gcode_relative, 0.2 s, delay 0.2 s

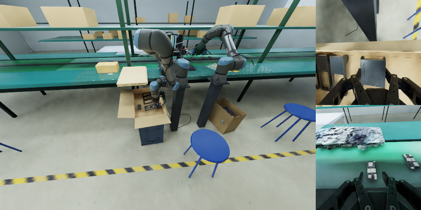R 895 -357 784, 70 -5 -71, -7 -100 0, 62. L -52 462 522, 20 -15 -97, -98 -8 -19, 72. Camera -926 608 1254, 77 -13 -63, -17 -99 0

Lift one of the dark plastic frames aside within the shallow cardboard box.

T2 G91 G1 X-9.6 Y-0.6 Z-4.3 A0.0 B0.0 C0.0 S32.5
